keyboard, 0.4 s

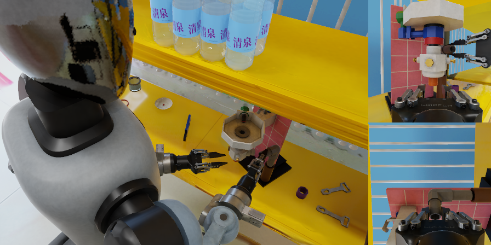R 266 740 582, 56 0 83, 0 100 0, 24. L 141 821 622, 100 -2 8, 8 1 -100, 33. Camera 924, 0 71 70, 100 0 0

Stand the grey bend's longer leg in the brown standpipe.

R> f13 w1 x11
